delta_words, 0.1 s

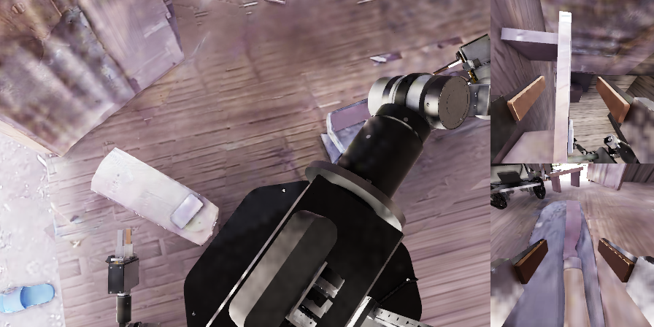R 629 1167 561, -82 50 -28, -32 0 95, 62. L -367 1226 87, -2 -13 99, -5 -99 -13, 62. Camera 1359, 0 97 24, 100 0 0

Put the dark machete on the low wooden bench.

R right 1 down 1 tipaway 0 close 2 L right 0 tipaway 0 open 1
